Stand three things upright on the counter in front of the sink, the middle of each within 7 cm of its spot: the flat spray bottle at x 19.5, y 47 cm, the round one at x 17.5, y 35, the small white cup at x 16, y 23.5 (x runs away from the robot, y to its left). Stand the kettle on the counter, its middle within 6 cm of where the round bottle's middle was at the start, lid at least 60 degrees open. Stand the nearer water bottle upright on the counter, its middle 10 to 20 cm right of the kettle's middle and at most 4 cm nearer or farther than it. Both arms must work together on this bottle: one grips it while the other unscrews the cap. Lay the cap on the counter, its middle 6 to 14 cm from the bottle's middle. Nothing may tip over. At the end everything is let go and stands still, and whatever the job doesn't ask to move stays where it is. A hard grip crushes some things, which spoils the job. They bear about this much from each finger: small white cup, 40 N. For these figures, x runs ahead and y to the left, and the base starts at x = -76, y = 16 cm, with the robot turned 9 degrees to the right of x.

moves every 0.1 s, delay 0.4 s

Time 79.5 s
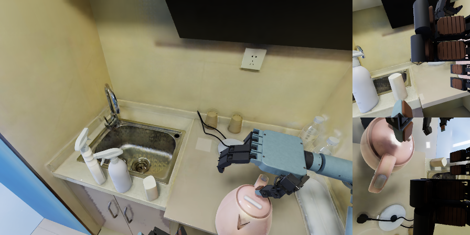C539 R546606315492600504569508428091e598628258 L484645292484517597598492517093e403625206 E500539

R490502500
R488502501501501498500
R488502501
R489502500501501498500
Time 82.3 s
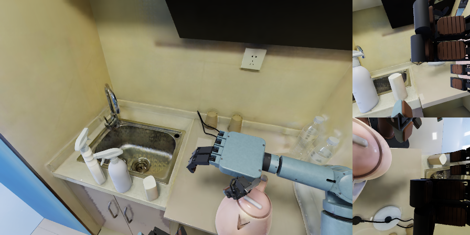C539 R526609316503600506565503424091e586628257 L484645292484517597598492517093e403625206 E500539

hold
hold
hold
B497497494
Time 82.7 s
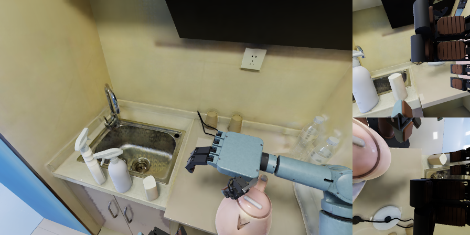C539 R526609316504600507565502424091e586628257 L484645292484517597598492517093e403625206 E500539

B494494488
B491491484
B489489481
B488488480
B487488480
B487487479
B487487479
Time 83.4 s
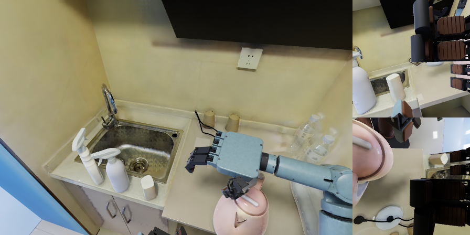C539 R527608313504600507564502424091e587626254 L485643289485517597598492517093e403624203 E500539

B487487479
B487487479
B487488479
B487488480
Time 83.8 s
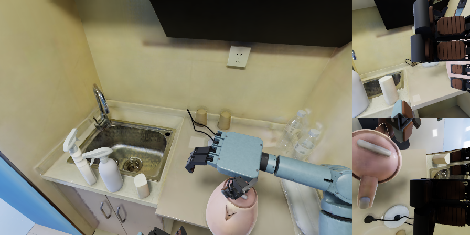C539 R527607315504600507564502423091e587625255 L485643291485517597598492516093e403623205 E500539

B487488480
B487487480
B487487479
B487487479
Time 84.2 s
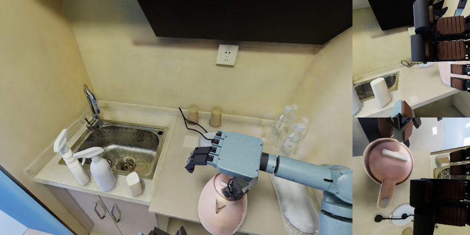C539 R524609313504600507564502423091e583627253 L482644289486517598598492516093e399624204 E500539

B487487479
B487488479
B487488479
B488488479
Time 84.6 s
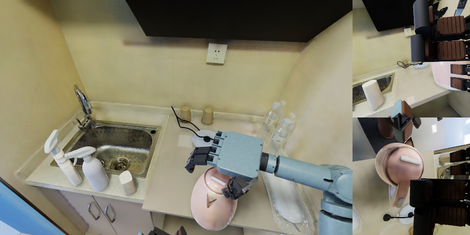C539 R525610317504600507564502423091e585628258 L484645293485517597598492516093e402625207 E500539

B488487480
B488487480
B491490485
B494494490
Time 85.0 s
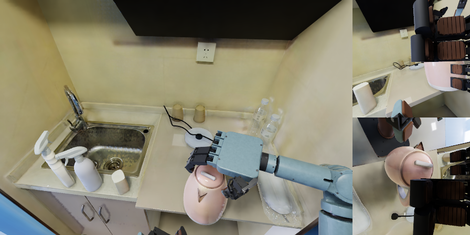C539 R528608315504600507564502423091e588627256 L486644292485517597598492516093e404624206 E500539

B497497495
hold
hold
hold
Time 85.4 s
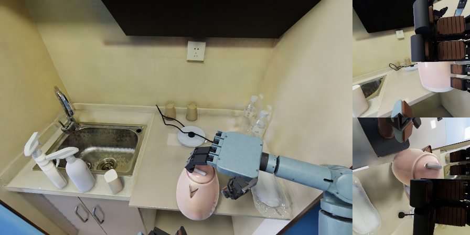C539 R528609316504600507565502424091e588627257 L486644292484517597598492517093e405624205 E500539

hold
R499503496500499499500
R498506492500497499500
R498506490500495500500
R498506490500495500500
R497508491
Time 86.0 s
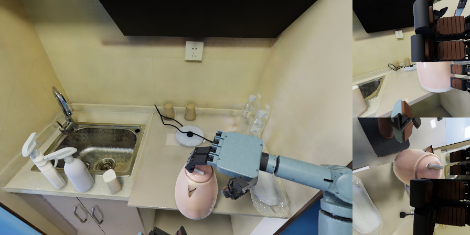C539 R527609316504600507565502424091e588627257 L486644292484517597598492518093e405624205 E500539

R495510491
R496508492
R497509494
R498512496
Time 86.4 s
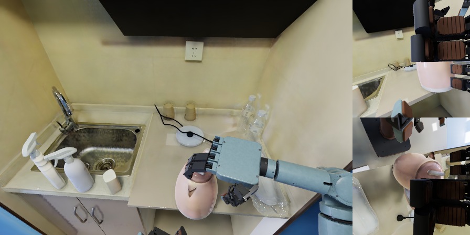C539 R526612312504600507570502428091e588628255 L486644292484517597598492518093e405624205 E500539

R499508498
R501508501
R503510504
R502507503
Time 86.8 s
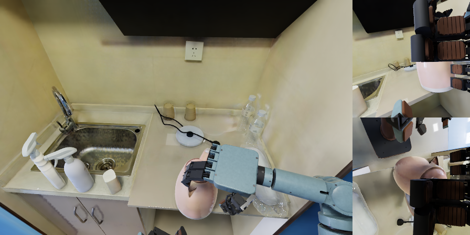C539 R524616309504600508570502429091e588629250 L486644292484517597598492518093e405624205 E500539

R502501505
R504499507
R504499506
R503498505500502500500
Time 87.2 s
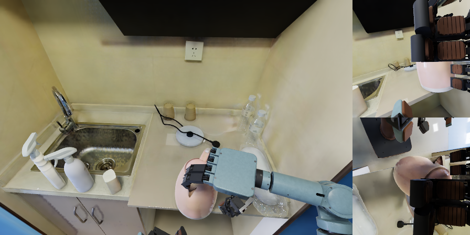C539 R525618310504600507570503429091e589630248 L486644292484517597598492518093e405624205 E500539

R502496506
R502494506500502500500
R503492506500503500500
R503492506
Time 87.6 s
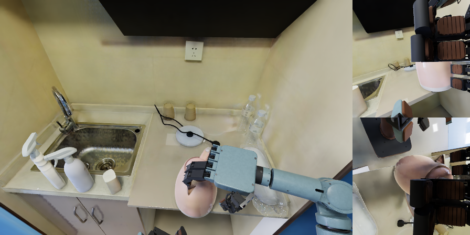C539 R526618312504600506569502428093e589629250 L486644292484517597598492518093e405624205 E500539

R503492506501502500500
R502491506501503500500
R502491506
R502495504
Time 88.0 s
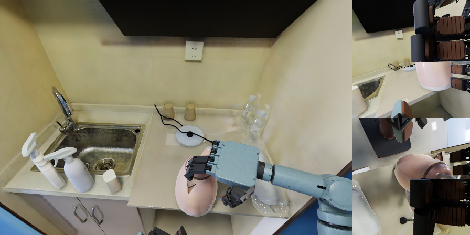C539 R527615315504600506567502426093e589629253 L486644292484517597598492518093e405624205 E500539

R501499501
hold
hold
R496500504
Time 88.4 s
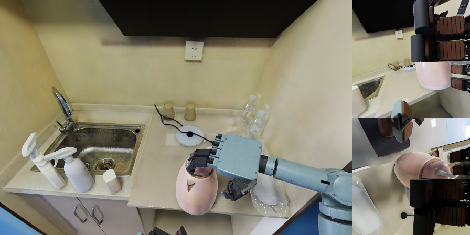C539 R528612317504600507565503424093e589628256 L486644292484517597598492518093e405624205 E500539

R493500508499499499500
R491499509499497499500
R491499510500497499500
R494500506
R493501506500499498500
